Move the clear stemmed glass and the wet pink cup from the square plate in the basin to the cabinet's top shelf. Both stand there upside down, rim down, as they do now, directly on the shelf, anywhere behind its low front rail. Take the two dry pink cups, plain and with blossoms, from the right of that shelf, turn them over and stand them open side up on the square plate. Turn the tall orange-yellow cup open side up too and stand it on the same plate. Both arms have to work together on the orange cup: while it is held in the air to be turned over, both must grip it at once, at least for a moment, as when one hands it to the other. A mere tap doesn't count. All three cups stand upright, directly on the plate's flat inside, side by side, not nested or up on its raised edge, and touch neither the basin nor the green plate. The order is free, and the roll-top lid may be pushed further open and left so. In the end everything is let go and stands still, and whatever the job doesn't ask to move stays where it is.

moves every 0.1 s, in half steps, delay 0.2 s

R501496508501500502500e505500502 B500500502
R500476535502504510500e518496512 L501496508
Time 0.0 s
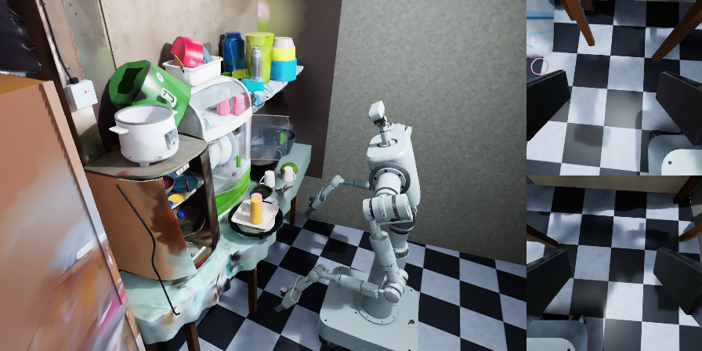C532 R584857716453586519539501592088e704775673 L521863525453586519541502591088e633773470 E500533

R503450568506508519500e536492524 L501496508
R509420601510510528500e554486535 L502498504
R515388626515510535500e569478544
R521352645519512540500e579468553
R528310651524510546500e588458562
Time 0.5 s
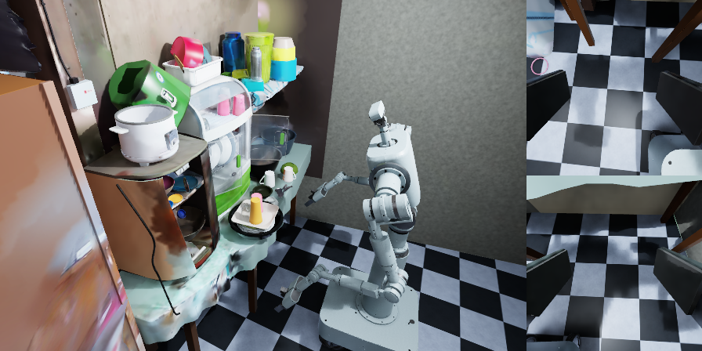C532 R584840736438573528544502590088e714771680 L521863525453586519541502591088e633773470 E500533

R532268650530508550500e595446568
R539236631531506552500e594432573
R541208606534504553500e591422576
R540190572534500555500e583412577
R535184531533494556500e573404578
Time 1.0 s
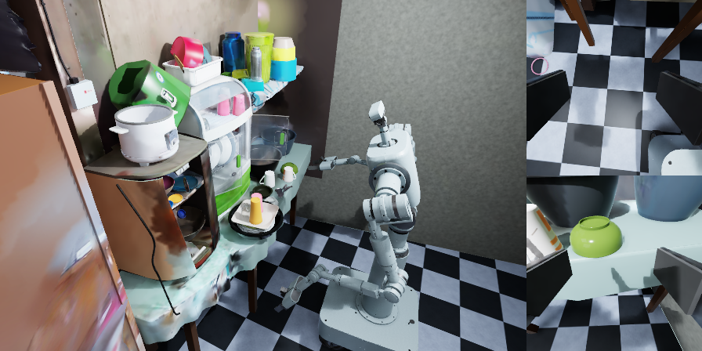C532 R591782770417531546549501587088e735759696 L521863525453586519541502591088e633773470 E500533

R533194497531492552500e562398578
R530216463523488549500e549396573
R528242444518486547500e535396572
R524280433513484540500e521404565
R518318431509484535500e511414556
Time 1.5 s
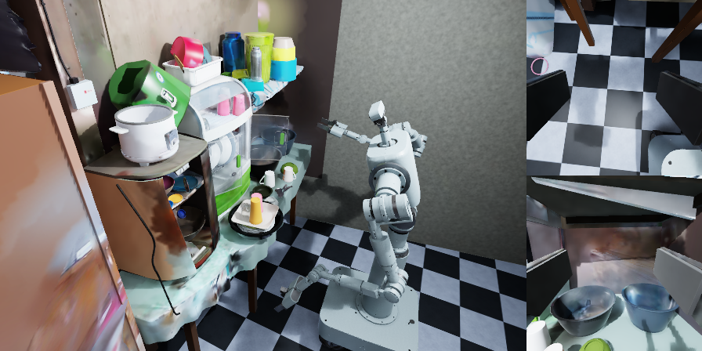C532 R601694771414468541542502591088e752732717 L521863525453586519541502591088e633773470 E500533

R515354435504486529500e504424549
R512392447501488522500e501440537
R507426460498490516500e496458526
R505458476499494509500e497476514
R502486488e500492504
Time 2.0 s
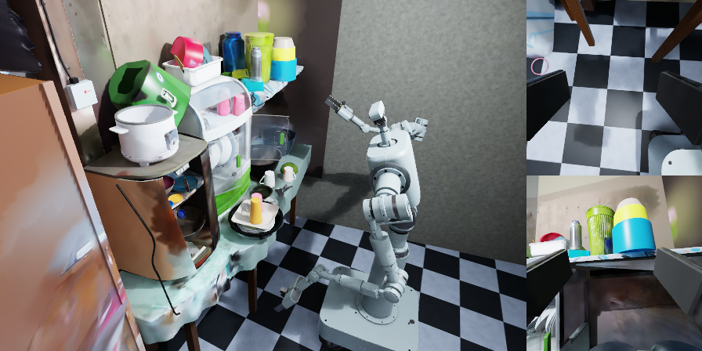C532 R606658756421446529530508595088e755714729 L521863525453586519541502591088e633773470 E500533

R500496496
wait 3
B502501505
B503502511
B504503516
B505504518
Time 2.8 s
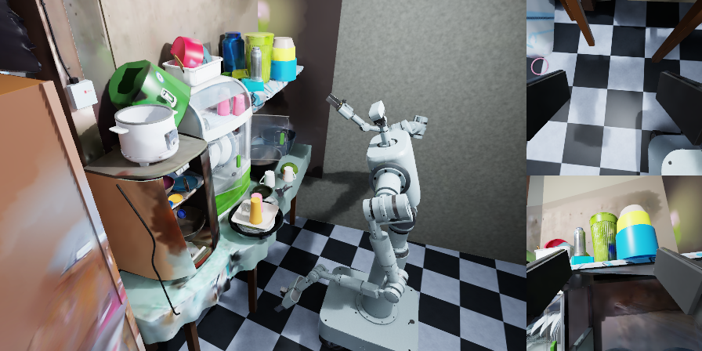C532 R606656755422445529529508595088e753711731 L521863525453586519541502591088e633773469 E500533

B506505520
B506505521
B506505521
B506505521
B506505521
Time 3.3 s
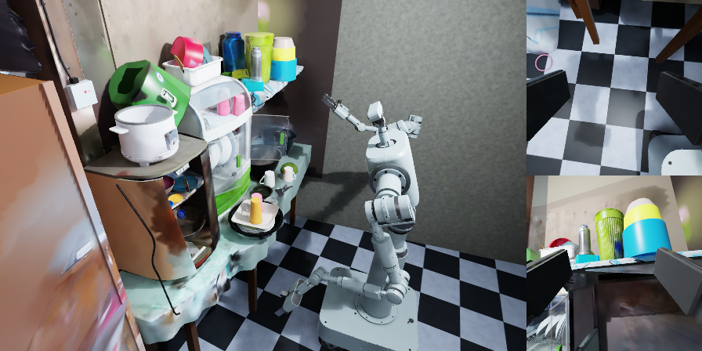C532 R595656751420445525525508597088e745711733 L522863518452586517537502593088e636773468 E500533

B506505521
B506505521
B506505521
B506505521
B506504521
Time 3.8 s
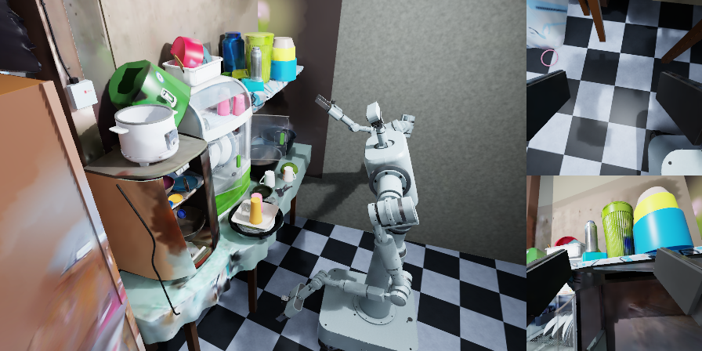C532 R586656747419445521521508598088e736711736 L522863511452586515532502595088e638773466 E500533

B506504521
B506504521
B506505521
B506505521
B506505521
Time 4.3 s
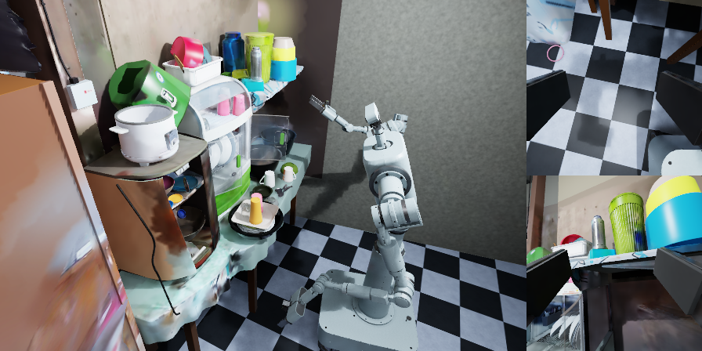C532 R575656743418445517516508598088e725711739 L523863503451586512528502596088e641773464 E500533

B506505521
B506505521
B506505521
B506505521
B506504521
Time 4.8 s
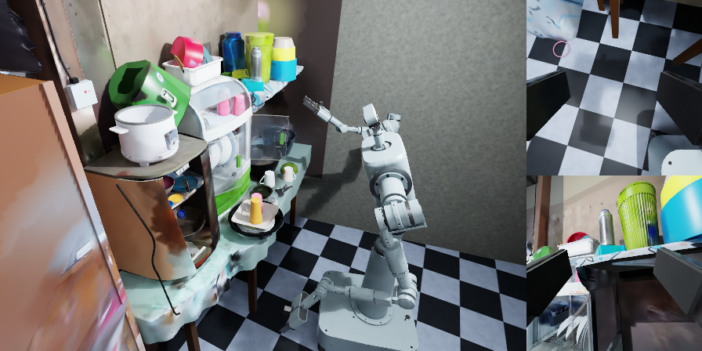C532 R563656737418445513510508599088e714711741 L525863495451586510522502597088e645773462 E500533

B506504521
B506504521
B506505522
B506505521
B504504516
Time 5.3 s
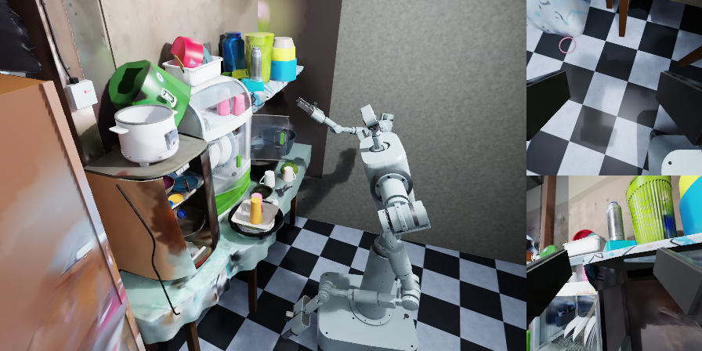C532 R553656731417445509505508600088e704711742 L526863487450586507518502598088e648773460 E500533

B503502510
B502501505
hold
hold
hold
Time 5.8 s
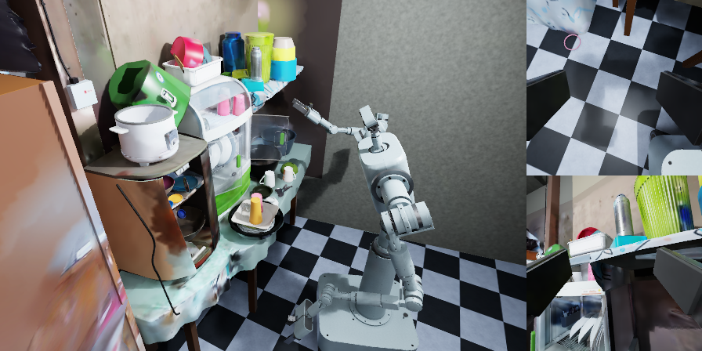C532 R547656727417445506503508600088e697711743 L528863483450586506515502599088e650773459 E500533

hold
R496500497502500498500e498496502
R488496485507496495500e495484509
R478492469517494494500e488468518
R466492456525492489500e479454525
R454494444532488484500e472440530
R444500433538488481500e460428536
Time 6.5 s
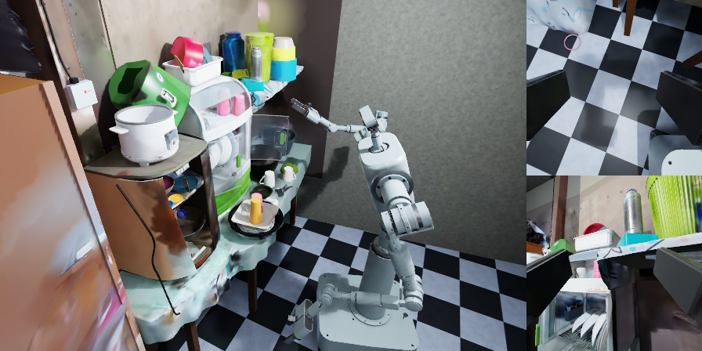C532 R543655720414450496498497600088e693704747 L528863483450586506515502599088e650773459 E500533

R435506426544488480500e445420538
R424514419545486478500e428414538
R418516418547490477500e412412536
R412520419547492477500e397414530
R406518420546494480500e380420522
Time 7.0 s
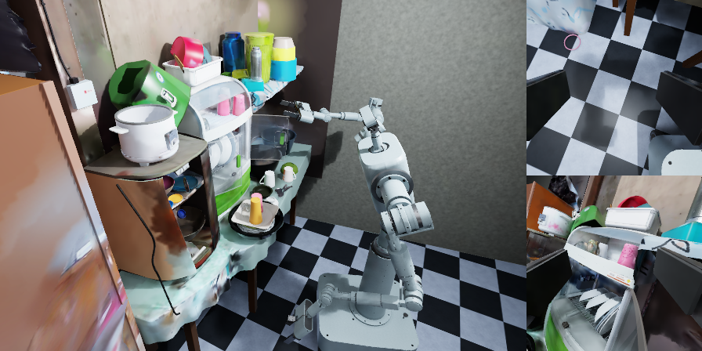C532 R527657703408472473484463592088e680686755 L528863483450586506515502599088e650773459 E500533

R400510419542498484500e365430514
R396504417537502487500e351442502
R389482412531504494500e333452490
R394466406520506501500e329472475
R400454405511510505500e331494463
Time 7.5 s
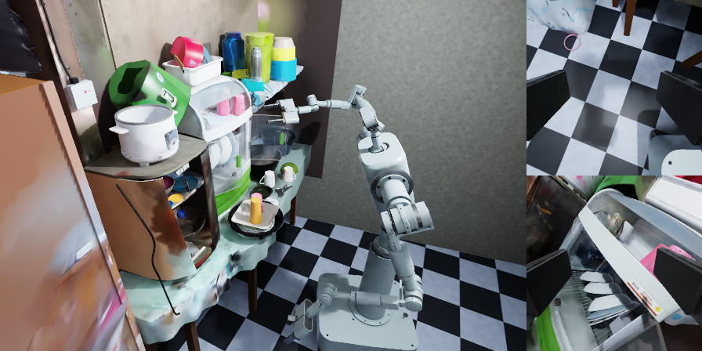C532 R497659681405502468475432569088e642668757 L528863483450586506515502599088e650773459 E500533

R406450406501512506500e331512448
R417432410489512510500e340530435
R427434427479514509500e353546425
R439438440469518508500e365558415
R450444458461520507500e381564409
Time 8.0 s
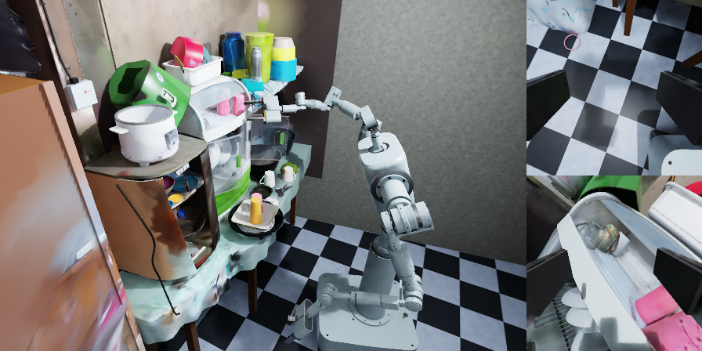C532 R473643661402494482490433574088e601671744 L528863483450586506515502599088e650773459 E500533

R457460484458520506500e401572409
R467476498456520502500e417574406
R474496514453522498500e431572408
R479512523453520496500e446568414
R484522528457518496500e459560423
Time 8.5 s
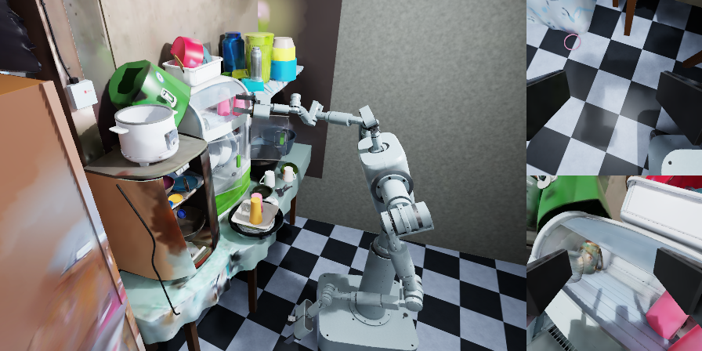C532 R463634659401488505509464593088e576687723 L528863483450586506515502599088e650773459 E500533

R488532530463518493500e471550433
R493532525469514494500e481538446
R496528517479510495500e489530461
R497518510490506497500e493516477
R498506502e499506492
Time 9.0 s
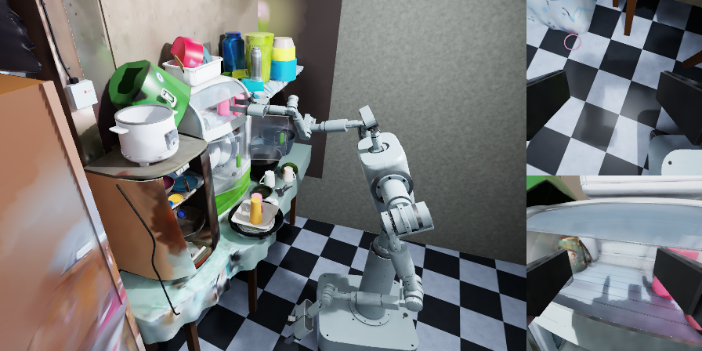C532 R459640667403498524524496597088e566700705 L528863483450586506515502599088e650773459 E500533

hold
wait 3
R489500506498504500500
R479500509498508500500
R475502509500508498500
R475500509500508498500
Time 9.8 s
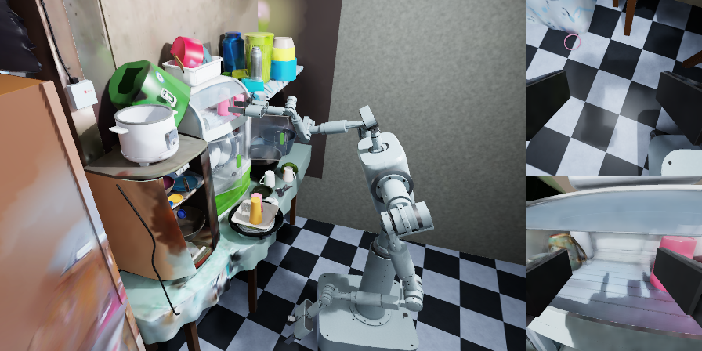C532 R456642669404500529529501596088e565702701 L528863483450586506515502599088e650773459 E500533

R485500506
R486500504500504500500
R479500509500508500500
R475502511500510500500
R475502509500508500500
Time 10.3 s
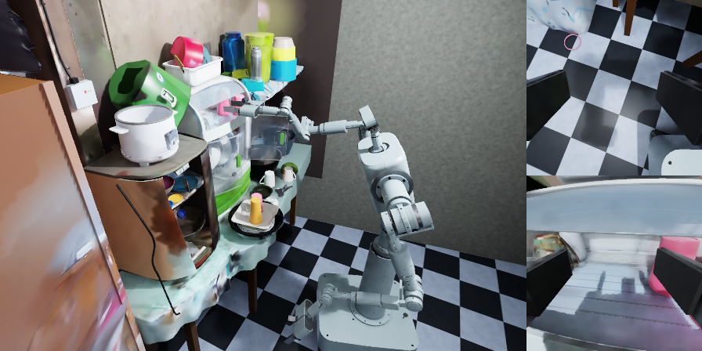C532 R451642672407501535535500593088e563701697 L528863483450586506515502599088e650773459 E500533

R484502504
R487496506
R482492513
R480492513
R481494511
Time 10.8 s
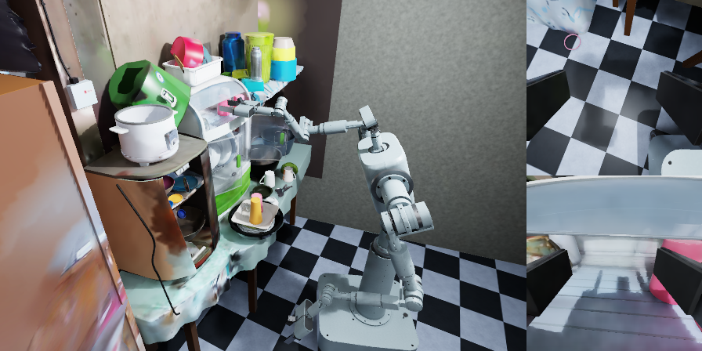C532 R445642674408500539539500592088e561699694 L528863483450586506515502599088e650773459 E500533

R483494510
R485494508
R485490510
R483484510
R483482510
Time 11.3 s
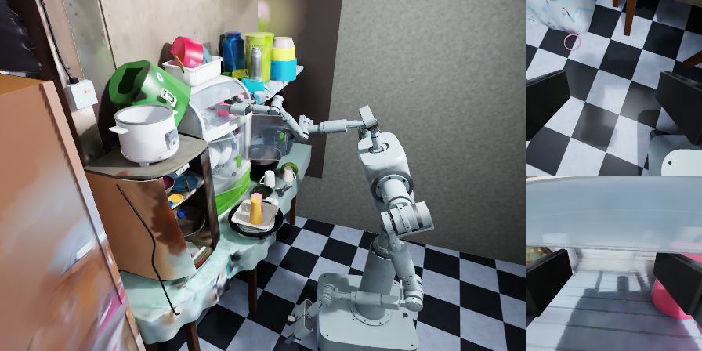C532 R441640677408500539539500592088e561697694 L528863483450586506515502599088e650773459 E500533

R489488508
R491484505
R489478506
R493478505
R498490502
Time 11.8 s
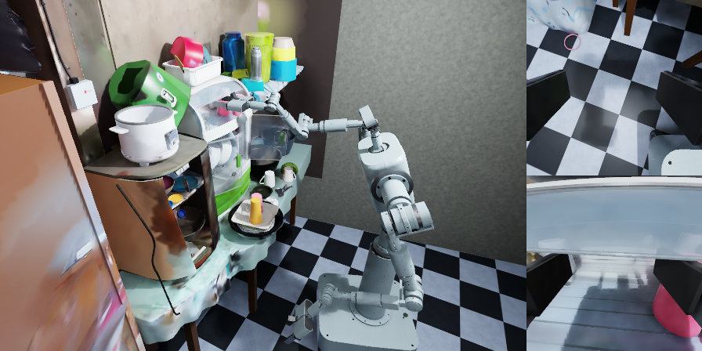C532 R437636679408501539539500592088e560693693 L528863483450586506515502599088e650773459 E500533

hold
hold
hold
R504498497504502503500e502504502
R512498486510502513500e508516513
R524502467517500522500e516532528
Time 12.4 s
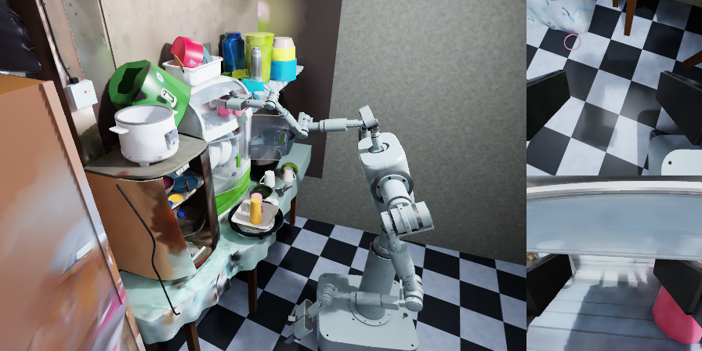C532 R436636680408501539539501592088e560692693 L528863483450586506515502599088e650773459 E500533

R538512440526496529500e523544539
R552532406531486534500e531554548
R570554373533476534500e540558553
R500500500500500500500 B500500500
R500500500500500500500
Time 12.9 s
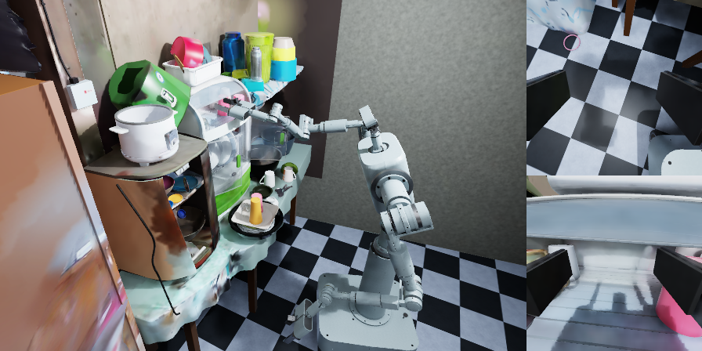C532 R439639677409488541541497591088e563698697 L528863483450586506515502599088e650773459 E500533

R488508514499502492500
R497496506
hold
hold
hold
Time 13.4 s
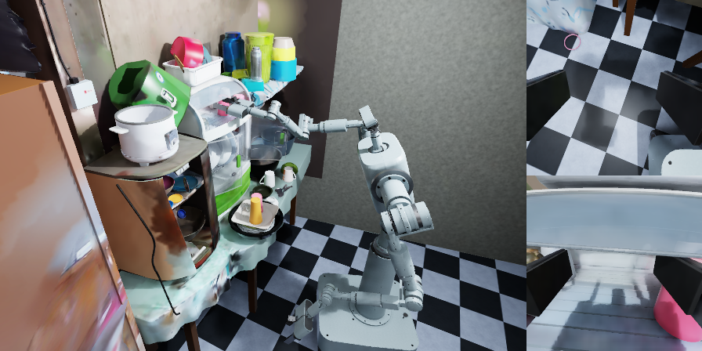C532 R439638677409488540541496591088e562696696 L528863483450586506515502599088e650773459 E500533

R499494506488498489500
R495490511479496479500
R493476509488498487500
R489472510
R491480505
R498490502
R502494500
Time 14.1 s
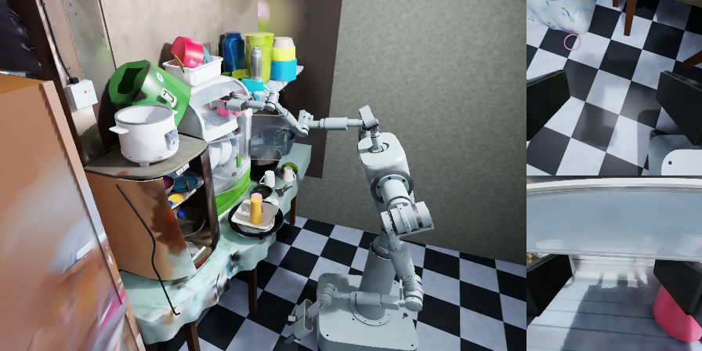C532 R436636679408501540540500592088e560689695 L528863483450586506515502599088e650773459 E500533

R502496500
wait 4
R503508495
R507518493
R505518495
R509514493
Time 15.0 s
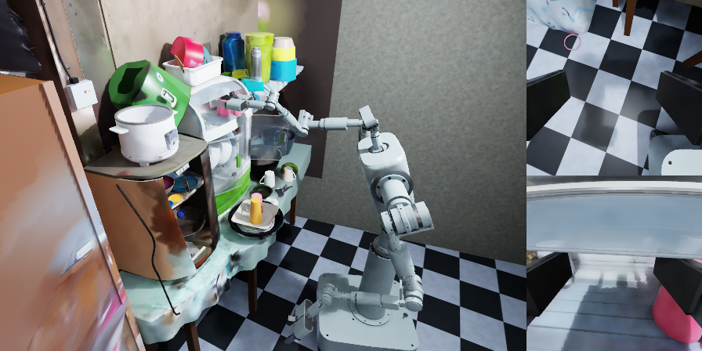C532 R437636679408501540540500592088e560689695 L528863483450586506515502599088e650773459 E500533

R515508490
R515506490
R511506490
R511504492
R511504492
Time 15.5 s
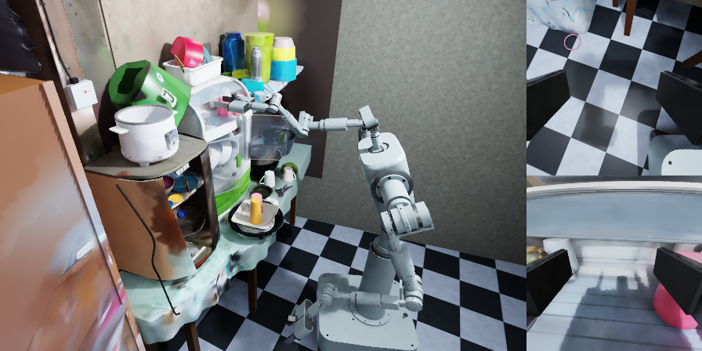C532 R440638676408500539539500592088e560692695 L528863483450586506515502599088e650773459 E500533

R509504493
R507504495
R507502495
R507504495
R505504495
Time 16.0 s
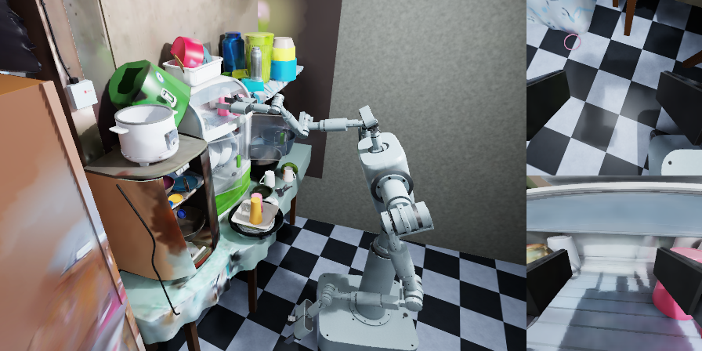C532 R443638674408500539539500592088e561693695 L528863483450586506515502599088e650773459 E500533

R506504497
R506502497
R504502497
R504502497
R504502497
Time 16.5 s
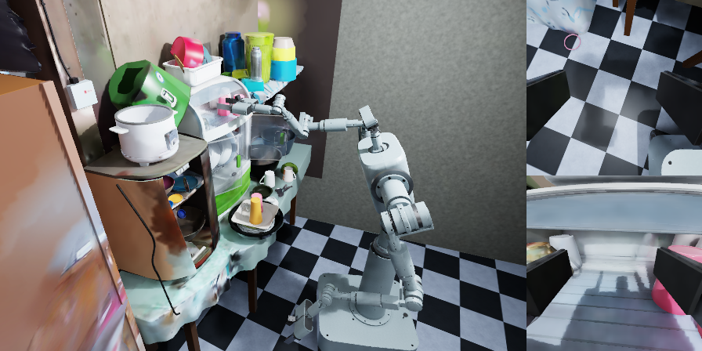C532 R444639673408500539539500592088e561693695 L528863483450586506515502599088e650773459 E500533

R504502497
R504502497
R504504497
R504504497
R504502497
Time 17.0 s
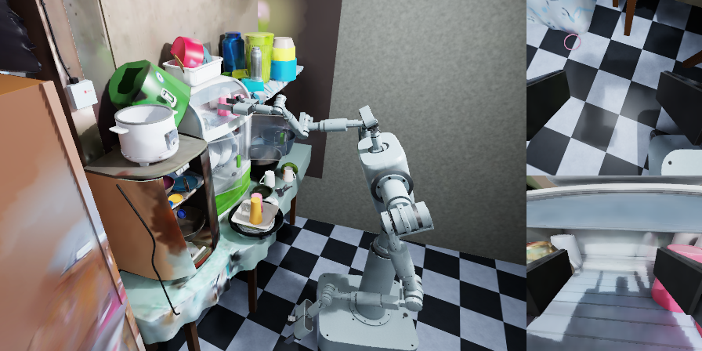C532 R445639672408500539539500592088e561693695 L528863483450586506515502599088e650773459 E500533

R504502497
R504502497
R502502498
R502502498
hold
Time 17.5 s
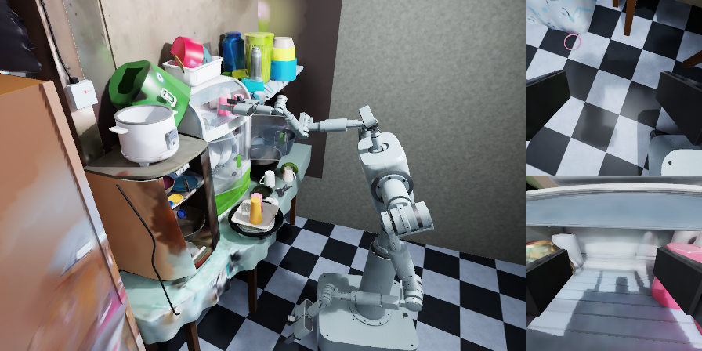C532 R446639672408500539539500592088e561694695 L528863483450586506515502599088e650773459 E500533

hold
hold
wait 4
R503500495503500506500e503506506
R514502482510498517500e513518522
R526510456518494530500e523532539
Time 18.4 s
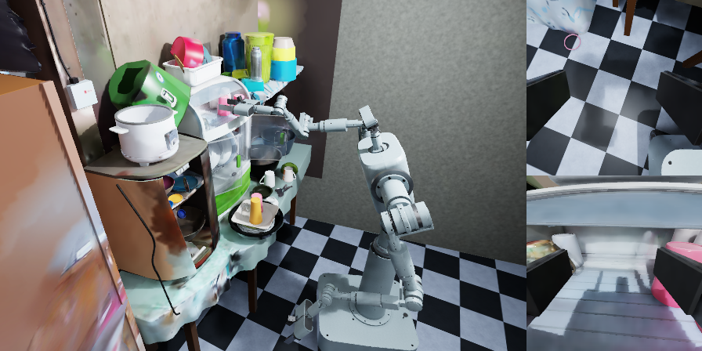C532 R447640671408498539539500592088e562696697 L528863483450586506515502599088e650773459 E500533

R544528419525484539500e534542554
R563558384529470538500e545546565
R586592357529456532500e552546568
R604614345525448523500e553540565
R610626356520448511500e550532556
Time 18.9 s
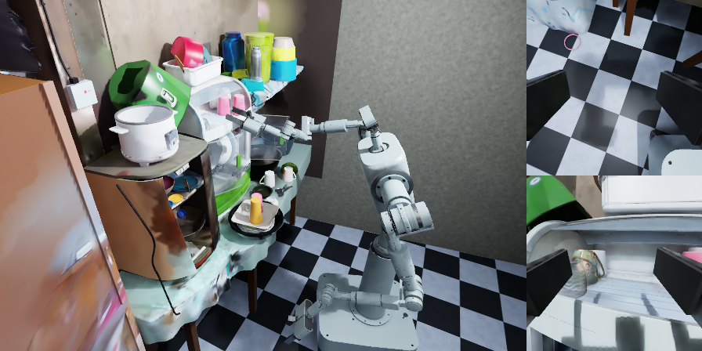C532 R459648650409464519523493597088e569704708 L528863483450586506515502599088e650773459 E500533

R600610390513456504500e540522543
R566568437506474499500e526512527
R523530479504490499500e510504511
R506504497
hold
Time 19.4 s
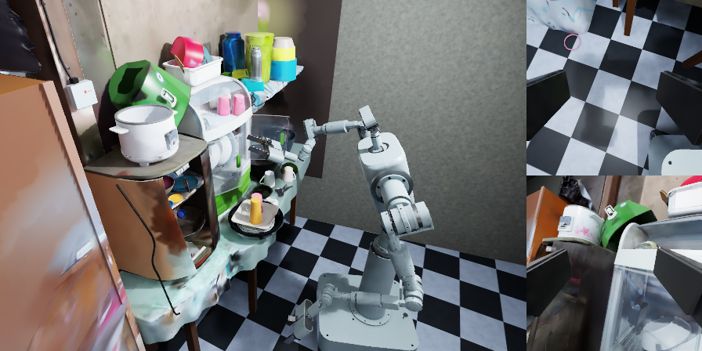C532 R482673621413456480487481597088e579711719 L528863483450586506515502599088e650773459 E500533

hold
hold
R498522502499498496500e506506503
R495588511498494488500e527524519
R497670521499486476500e553544535
R512736527499480466500e577554548
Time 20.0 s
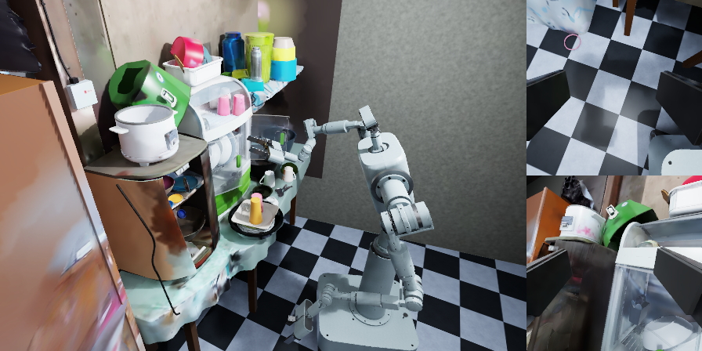C532 R482680622412458477484482597088e584714723 L528863483450586506515502599088e650773459 E500533

R539778533500478458500e590552553
R568796539502478451500e598546552
R588772541499482450500e593534546
R589718533498486458500e573522535
R564636524501492474500e547510520
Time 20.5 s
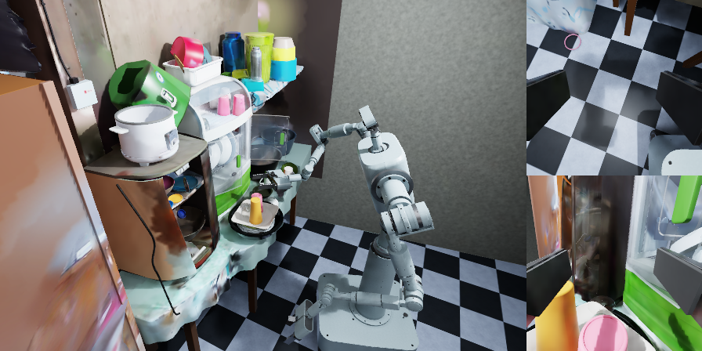C532 R492744628409490460461493592088e601724733 L528863482450586506515502599088e650773459 E500533

R526552511501498490500e519502510
R504506503
hold
hold
hold
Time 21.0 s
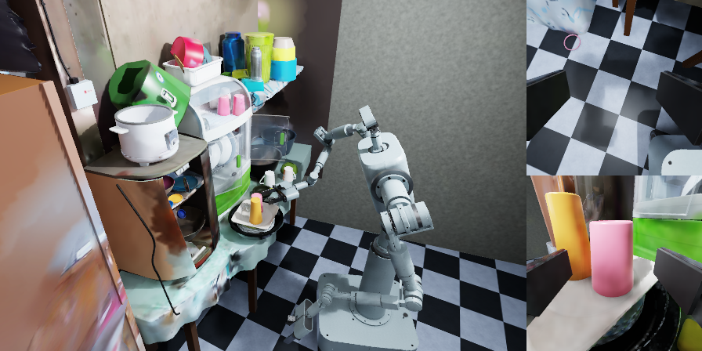C532 R503769633410506456456500590088e610727737 L528863483450586506515502599088e650773459 E500533

R489498493
R478498489
R476498487
R476498487
R476498485
R474496485
R474496487
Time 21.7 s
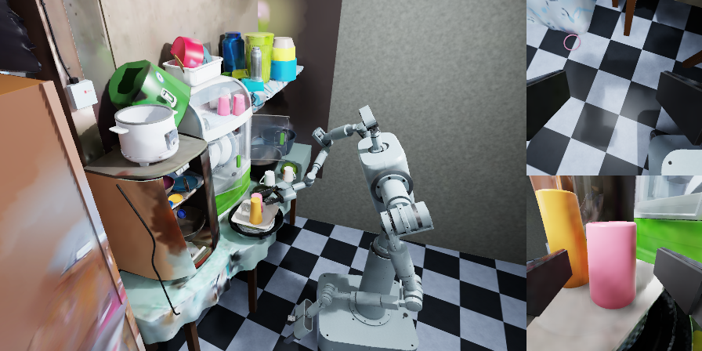C532 R498769630410506456456501590088e607728734 L528863483450586506515502599088e650773459 E500533

R476498487
R476498485
R476498487
R487498494
R491498495
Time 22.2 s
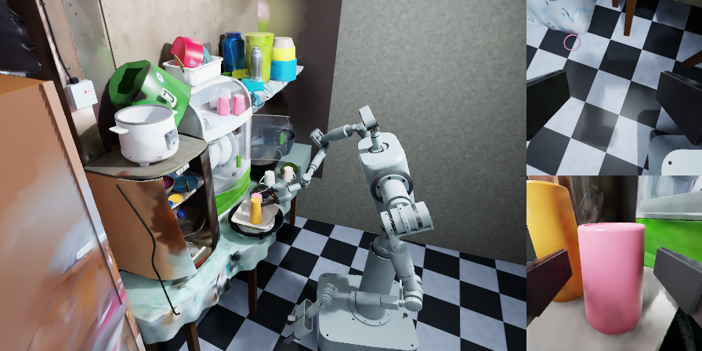C532 R491769626410506456456501590088e603729730 L528863483450586506515502599088e650773459 E500533

R489498493
R493498495502500500495
R498498498502500500495
R500498500500500500492
R500498500500500500492
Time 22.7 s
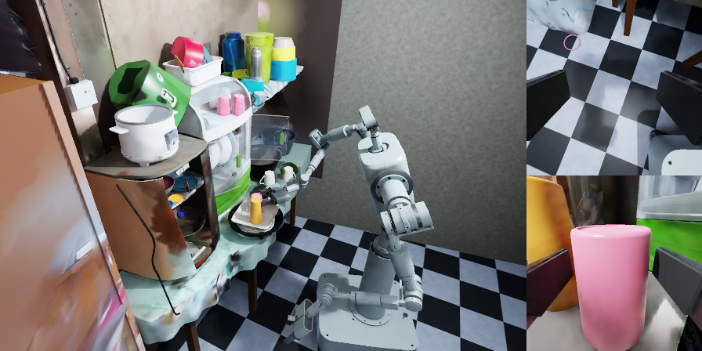C532 R488768625410506456456500590084e601729729 L528863483450586506515502599088e650773459 E500533

R500498500500500500492
R500498500500500500492
R500500500500500500492
R498498500500500500492
R498498500500500500492
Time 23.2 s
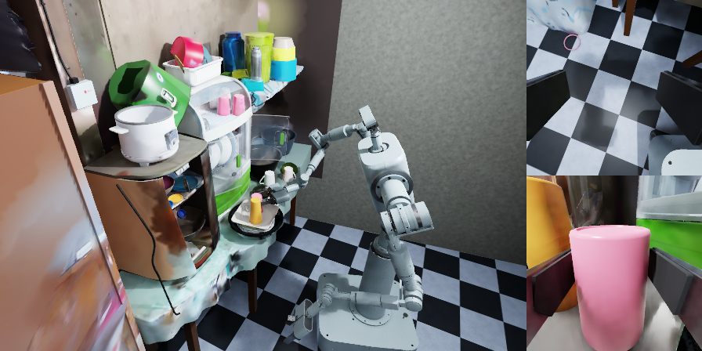C532 R488769625410506456456500590069e601729729 L528863483450586506515502599088e650773459 E500533

R500498500500500500492
R500500500500500500495
R500500500500500500495
R505490505500500500506
R508478511
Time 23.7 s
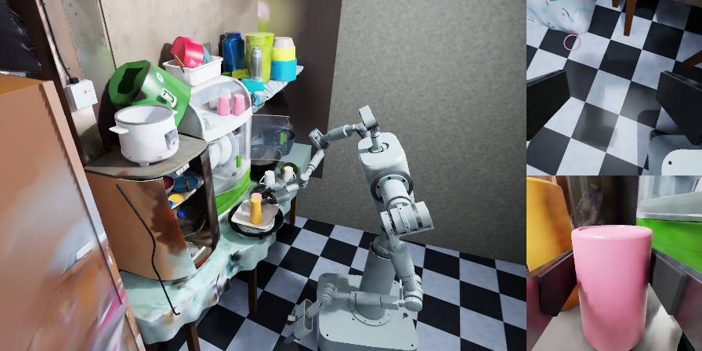C532 R488768625410506456456500590066e601729729 L528863483450586506515502599088e650773459 E500533

R508476513
R508476513
R508476513
R508476513
R508476515
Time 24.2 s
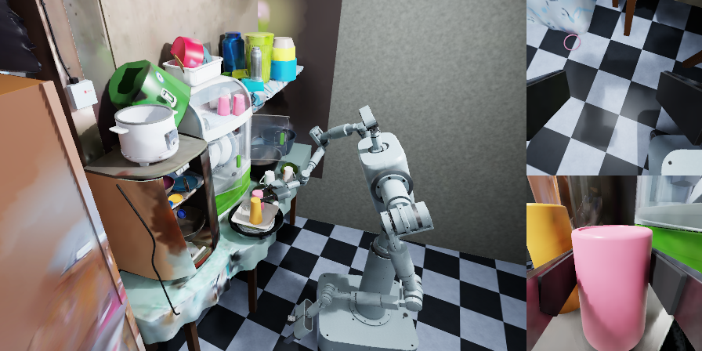C532 R491763628410506456456500590066e602725733 L528863483450586506515502599088e650773459 E500533

R505484509
R503494504
hold
hold
hold
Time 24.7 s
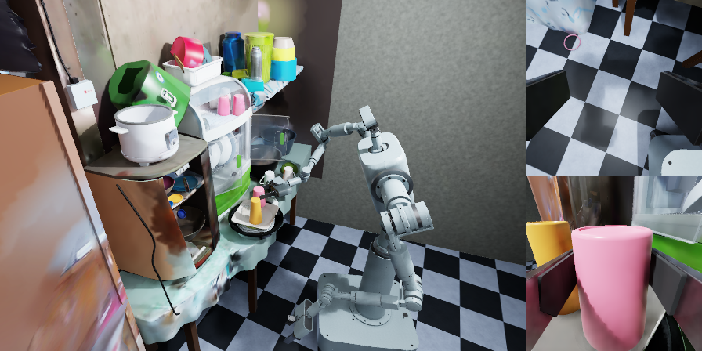C532 R492760630410506456456500590066e603721736 L528863483450586506515502599088e650773459 E500533

R493478505e497488505
R474424516501498506500e492460517
R459354526500498512500e492426531
R462294531500496516500e498398541
R481252527501492520500e510380547
R507230519499490524500e522376545
R535236507498486527500e536386540
